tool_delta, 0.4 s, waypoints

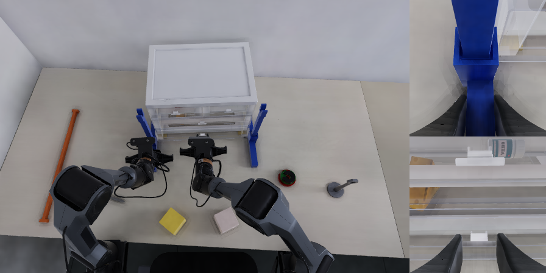R -8 887 398, -3 43 90, 100 0 3, 29. L -192 917 352, -2 77 64, 100 -1 4, 22. Camera 937, 0 91 41, 100 0 0

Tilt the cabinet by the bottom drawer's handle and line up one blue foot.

R470501500501492499471 L500504499499501502478
